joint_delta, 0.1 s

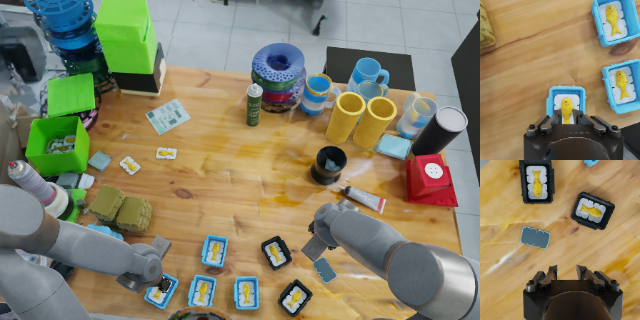R joints -87 -70 34 122 24 6 -25, 401 -267 139, 20 -7 -98, 61 79 7, 34. L joints 102 61 -43 -140 -154 12 -28, 227 198 49, 0 0 -100, -35 -94 0, 21. Camera 42 -43 1233, 48 3 -88, 10 -99 2

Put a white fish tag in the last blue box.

R500500500500500500500501 L538495493511516481492479
